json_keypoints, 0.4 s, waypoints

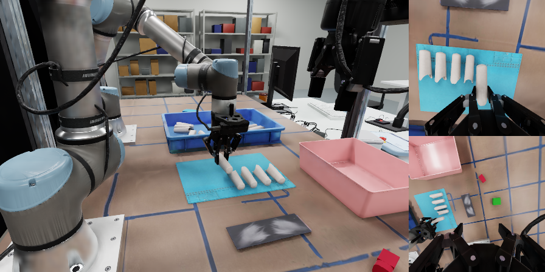R 496 -461 350, -7 1 -100, -21 -98 0, 87. L 426 -112 73, 0 1 -100, -99 -13 0, 28. Camera 213 -791 448, 20 90 -37, 98 -22 1
{"right": {"points": [504.1, -463.0, 469.7, 506.6, -408.8, 350.0, 484.5, -513.6, 350.0]}, "left": {"points": [426.7, -113.0, 192.8, 402.4, -115.3, 72.9, 450.3, -109.1, 72.8]}}

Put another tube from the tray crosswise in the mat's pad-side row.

{"right": {"points": [504.2, -462.8, 469.8, 506.7, -408.6, 350.1, 484.7, -513.5, 350.1]}, "left": {"points": [419.6, -135.9, 182.5, 409.3, -135.3, 62.5, 429.4, -134.8, 62.4]}}
